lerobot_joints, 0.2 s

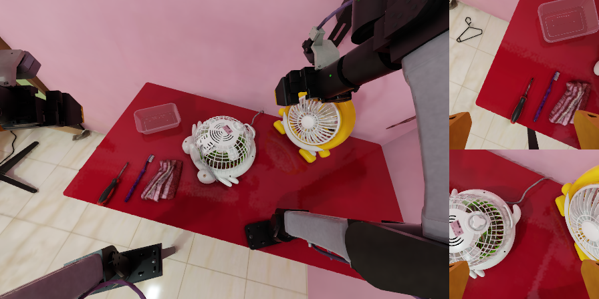R joints -13 78 98 -83 -7 -12, 280 -277 308, 48 1 -88, 0 -100 -1, 93. L joints 10 81 96 -80 6 10, 297 268 286, 44 -2 -90, -2 -100 2, 83. Camera 25 -7 568, 46 -19 -87, -20 -97 10
{"right_j1.pos": -13.3, "right_j2.pos": 77.8, "right_j3.pos": 98.2, "right_j4.pos": -82.6, "right_j5.pos": -7.0, "right_j6.pos": -11.5, "right_grip.pos": 100, "left_j1.pos": 10.2, "left_j2.pos": 80.5, "left_j3.pos": 95.7, "left_j4.pos": -79.6, "left_j5.pos": 5.9, "left_j6.pos": 9.8, "left_grip.pos": 89}

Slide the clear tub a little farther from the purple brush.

{"right_j1.pos": -13.3, "right_j2.pos": 77.8, "right_j3.pos": 98.2, "right_j4.pos": -82.6, "right_j5.pos": -7.0, "right_j6.pos": -11.5, "right_grip.pos": 100, "left_j1.pos": 7.2, "left_j2.pos": 91.0, "left_j3.pos": 93.5, "left_j4.pos": -70.7, "left_j5.pos": 7.8, "left_j6.pos": 1.4, "left_grip.pos": 78}
